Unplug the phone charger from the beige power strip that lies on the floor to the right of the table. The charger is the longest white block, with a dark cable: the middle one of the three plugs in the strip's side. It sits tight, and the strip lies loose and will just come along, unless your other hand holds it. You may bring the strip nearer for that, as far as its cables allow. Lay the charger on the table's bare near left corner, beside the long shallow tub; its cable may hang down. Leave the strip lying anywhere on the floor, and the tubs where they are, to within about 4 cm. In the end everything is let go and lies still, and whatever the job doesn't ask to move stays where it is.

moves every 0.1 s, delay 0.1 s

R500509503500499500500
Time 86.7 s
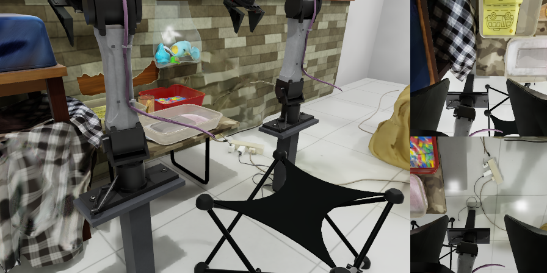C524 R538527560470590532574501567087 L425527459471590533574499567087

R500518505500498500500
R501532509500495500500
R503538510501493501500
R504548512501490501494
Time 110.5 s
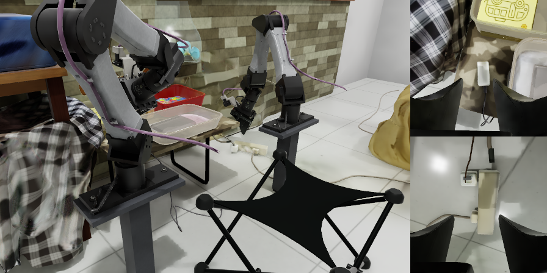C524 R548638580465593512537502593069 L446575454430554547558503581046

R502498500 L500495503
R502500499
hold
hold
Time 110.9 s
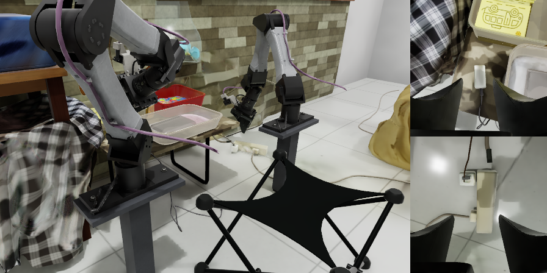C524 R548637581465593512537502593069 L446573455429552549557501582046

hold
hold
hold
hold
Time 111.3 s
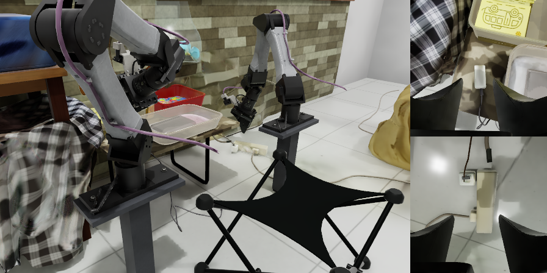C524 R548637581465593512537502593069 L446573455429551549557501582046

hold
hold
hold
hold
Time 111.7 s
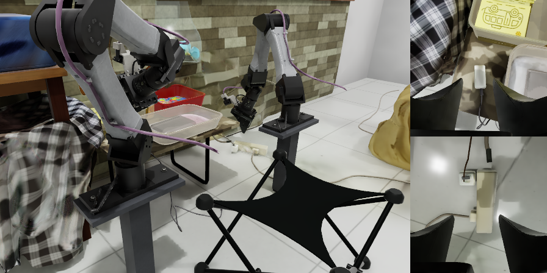C524 R548637581465593512537502593069 L446573455429551549557501582046

hold
hold
hold
hold
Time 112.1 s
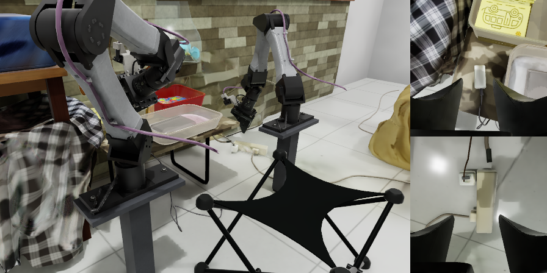C524 R548637581465593512537502593069 L446573455429551549557501582046

done
